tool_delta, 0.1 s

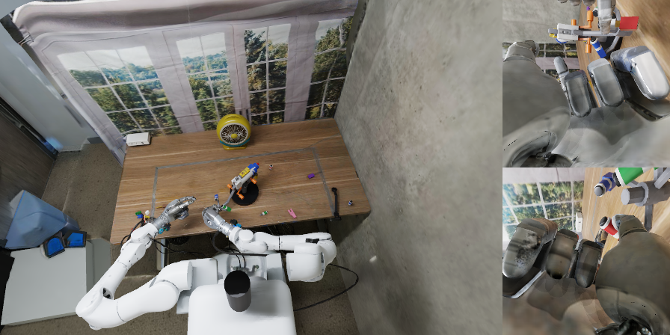R -223 1281 574, -6 48 88, 89 42 -17, 13, tips -33 -154 235, -33 -176 236, -11 -149 138, 8 -150 135, 27 -154 126. L -303 1184 577, 97 -22 15, 6 74 67, 26, tips -53 149 232, -51 183 232, -27 152 133, -6 155 129, 17 164 122. Camera 1406, -1 84 55, 100 1 0

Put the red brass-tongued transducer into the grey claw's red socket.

R492502500500499500487t500500500r500500500 L500500500500500500503t500501500i500499500r500500500
